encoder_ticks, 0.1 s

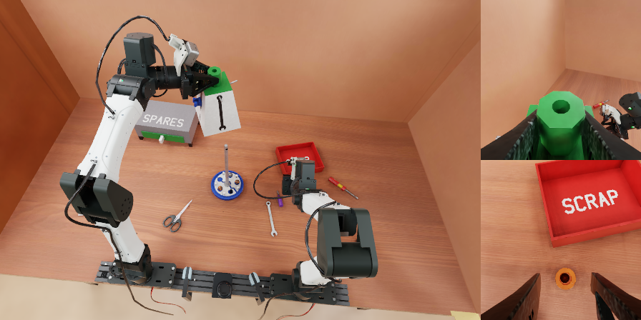R joints 5 86 34 4 0 1, 359 -220 73, 66 4 -75, 6 -100 0, 45. L joints -6 101 114 -33 60 21, 434 64 460, 39 -90 -18, -92 -39 -5, 34. Camera -132 -47 920, 55 3 -83, 9 -100 2
2110,3028,2434,2091,2053,2059,45,1979,3202,3343,1674,2732,2285,34

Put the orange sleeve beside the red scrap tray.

2120,2986,2422,2036,2063,2069,46,1933,3154,3107,1915,2523,2159,23
